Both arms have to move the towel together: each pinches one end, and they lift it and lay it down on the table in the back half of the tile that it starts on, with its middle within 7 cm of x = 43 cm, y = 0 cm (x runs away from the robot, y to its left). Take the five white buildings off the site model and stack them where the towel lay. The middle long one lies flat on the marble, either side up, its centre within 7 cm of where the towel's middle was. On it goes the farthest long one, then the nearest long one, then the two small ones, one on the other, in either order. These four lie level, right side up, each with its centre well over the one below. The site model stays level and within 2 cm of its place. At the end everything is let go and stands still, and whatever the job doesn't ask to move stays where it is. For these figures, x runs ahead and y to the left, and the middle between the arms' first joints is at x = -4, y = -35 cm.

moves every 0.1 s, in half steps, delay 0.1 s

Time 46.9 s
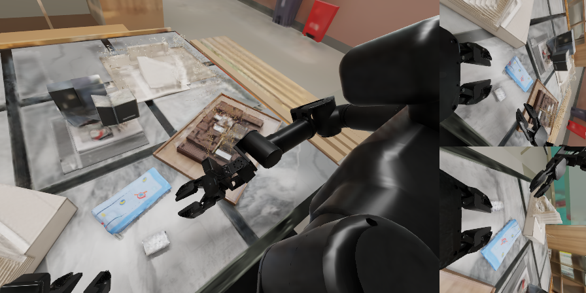C549 R488661321421556476474506596042e609596375 L442647267495574567600501507039e508558183

R610498693502558478500e601442555
R627492685501560476500e604436545
R637486664503556474500e600434533
R637480634503550475500e593438522
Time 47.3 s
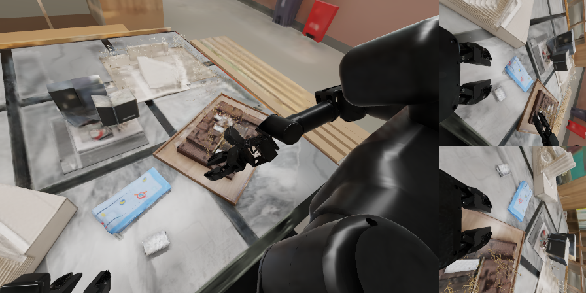C549 R512662360430570509519506598042e629585385 L442647267495574567600501507039e508558183

R624476605502542480500e580444511
R598480572500530484500e561456503
R559486540501518490500e534474500
R522492514502506496500e512490501
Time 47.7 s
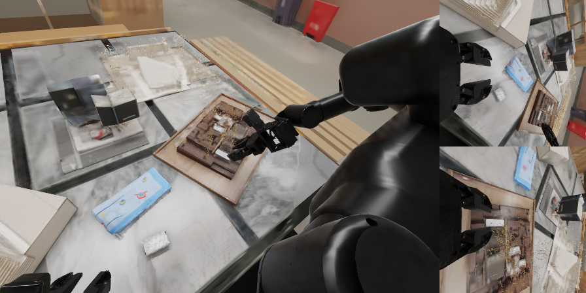C549 R535659380446579527546501589042e643575388 L442647267495574567600501507040e508558183

R502494502
hold
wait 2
R490518505
R479540512
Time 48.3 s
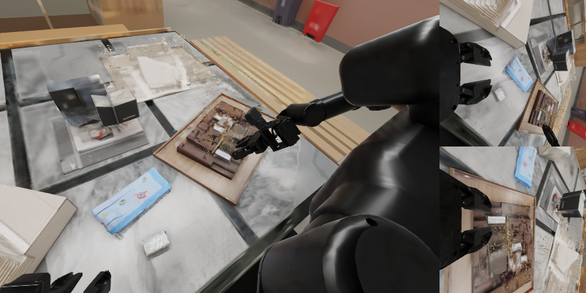C549 R536659381447580529547500588042e644574388 L442647267495574567600501507040e508558183

R479556510
R485560510
R490548505
R494536503
